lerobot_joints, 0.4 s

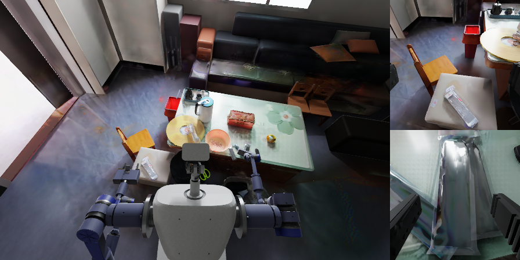R joints -36 75 89 -74 -3 45 28, 635 -490 57, 61 -25 -75, -39 -92 -1, 52. L joints 74 92 -79 -125 24 30 -16, 371 439 328, 93 2 -37, 0 -100 -4, 82. Camera -116 18 1504, 56 -2 -83, 0 -100 3
{"right_j1.pos": -35.7, "right_j2.pos": 75.1, "right_j3.pos": 88.7, "right_j4.pos": -74.3, "right_j5.pos": -3.0, "right_j6.pos": 44.6, "right_j7.pos": 28.5, "right_grip.pos": 64, "left_j1.pos": 73.5, "left_j2.pos": 91.7, "left_j3.pos": -79.2, "left_j4.pos": -125.0, "left_j5.pos": 23.8, "left_j6.pos": 29.5, "left_j7.pos": -15.9, "left_grip.pos": 100}

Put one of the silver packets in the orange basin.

{"right_j1.pos": -35.2, "right_j2.pos": 75.5, "right_j3.pos": 88.7, "right_j4.pos": -72.3, "right_j5.pos": -3.7, "right_j6.pos": 42.7, "right_j7.pos": 28.8, "right_grip.pos": 64, "left_j1.pos": 73.5, "left_j2.pos": 91.7, "left_j3.pos": -79.2, "left_j4.pos": -125.0, "left_j5.pos": 23.8, "left_j6.pos": 29.5, "left_j7.pos": -15.9, "left_grip.pos": 100}
